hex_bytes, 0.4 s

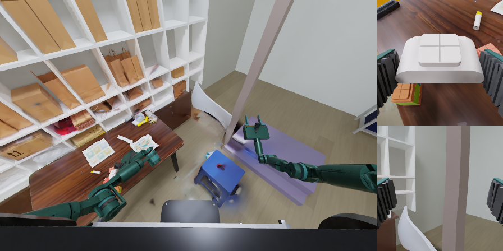R 457 647 613, 1 -33 94, 100 -1 -1, 80. L -467 777 259, -80 55 -25, -17 20 97, 64. Base. Camera 891, -1 77 64, 100 1 0

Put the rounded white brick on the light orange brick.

80080080080080080000074B6D590478087E6E545E800800800
